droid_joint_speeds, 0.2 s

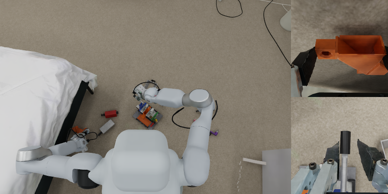R joints 19 72 -91 77 94 -22 11, 533 64 173, 30 40 -87, 79 -61 0, 28. L joints 40 -19 58 -88 71 20 26, 263 511 33, 43 25 -87, -49 87 1, 82. Camera 43 -14 1495, 34 0 -94, 1 -100 0

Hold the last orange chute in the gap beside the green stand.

[0.00, 0.00, 0.00, 0.00, 0.00, 0.00, 0.00, 0.72, -0.04, 0.21, -0.02, -0.26, 0.01, -0.03, 0.07, 0.32]
